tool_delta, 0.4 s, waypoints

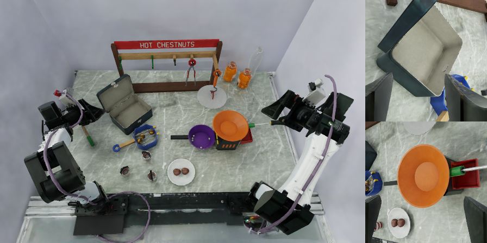R 347 645 430, -30 54 79, 85 52 -4, 88. L -340 799 529, 43 33 84, 78 -61 -16, 55. Camera 953, 3 85 52, 100 -3 0

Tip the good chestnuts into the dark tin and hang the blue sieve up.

R500500500500500500501 L459497494531494457501
